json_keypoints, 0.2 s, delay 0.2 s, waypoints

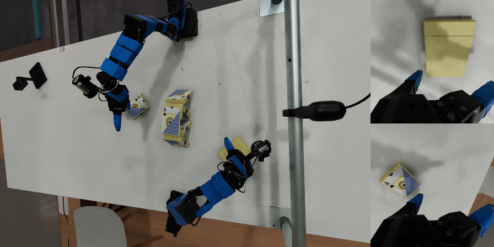R 145 -25 141, 25 48 -84, -5 87 48, 85. L -214 109 39, -11 -10 -99, 67 -74 0, 84. Camera -251 -32 645, 36 7 -93, -93 -1 -36
{"right": {"points": [114.6, -82.1, 241.5, 147.8, -70.4, 115.4, 142.6, 21.3, 166.1]}, "left": {"points": [-200.5, 121.4, 157.2, -178.9, 70.9, 38.4, -249.1, 147.8, 38.6]}}

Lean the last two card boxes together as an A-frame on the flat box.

{"right": {"points": [129.9, -75.7, 228.2, 129.0, -52.8, 99.3, 191.9, 11.5, 152.7]}, "left": {"points": [-200.2, 121.7, 159.8, -179.6, 69.4, 41.5, -249.9, 147.8, 41.4]}}
